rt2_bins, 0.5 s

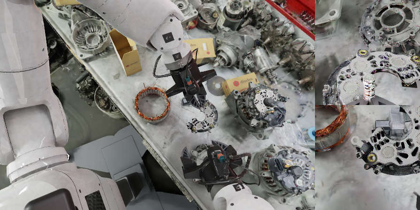R 325 22 166, 13 63 -77, 98 -20 0, 79. L 385 139 167, 18 -67 -72, -95 6 -30, 8. Camera 193 39 762, 12 26 -96, 91 -42 0

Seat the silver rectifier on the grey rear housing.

0 131 105 129 128 128 128 1 126 107 120 110 136 134 255
